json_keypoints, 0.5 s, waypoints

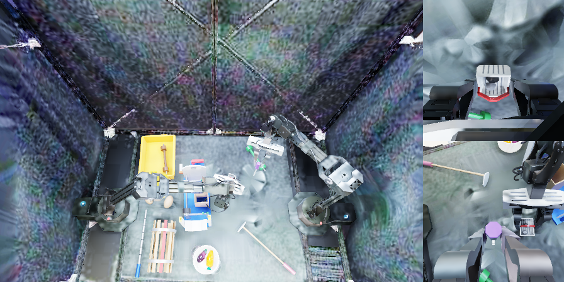R 160 -193 241, -58 21 -79, 36 93 -2, 16. L 152 -87 48, 42 -14 -89, 38 92 3, 41. Camera -225 -6 1236, 45 2 -89, 2 -100 -1
{"right": {"points": [228.9, -218.1, 335.2, 153.2, -209.4, 240.8, 166.3, -176.1, 240.2]}, "left": {"points": [101.7, -70.0, 155.0, 164.1, -59.3, 48.6, 140.9, -115.4, 46.7]}}

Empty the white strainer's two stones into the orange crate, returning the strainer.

{"right": {"points": [229.0, -218.1, 335.4, 156.2, -202.0, 240.9, 163.5, -183.4, 240.5]}, "left": {"points": [170.7, -60.8, 191.7, 227.6, -45.1, 83.7, 215.9, -98.0, 83.5]}}
